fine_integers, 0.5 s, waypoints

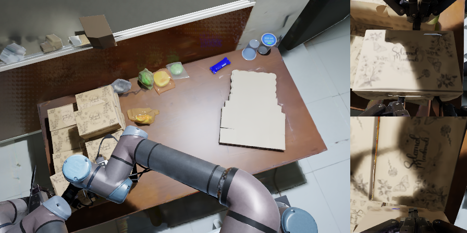R 355 368 131, -4 22 -97, -99 -17 0, 0. L 329 498 125, 6 -28 -96, -98 -18 -1, 45. Camera 215 66 1146, 28 -9 -95, -30 -96 0
35499,36839,13050,-22820,19225,2585,0,32859,49772,12491,22533,-18898,3418,4511

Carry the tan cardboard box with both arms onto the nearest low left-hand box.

35392,36587,13564,-22812,19203,2647,0,32533,50947,13618,22492,-18822,3430,4510
